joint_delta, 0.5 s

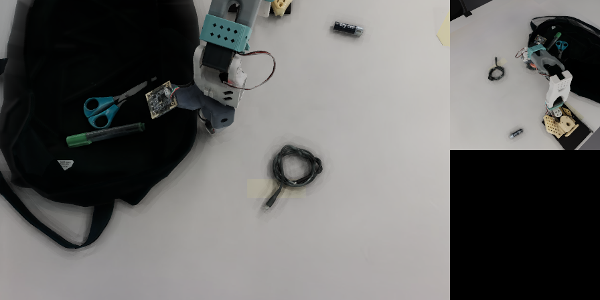R joints 16 15 11 52 -139, 226 -70 25, 22 -7 -97, 90 39 18, 48. Camera 380 -23 534, -20 -5 -98, -6 100 -4

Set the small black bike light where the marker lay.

R503465485538503455
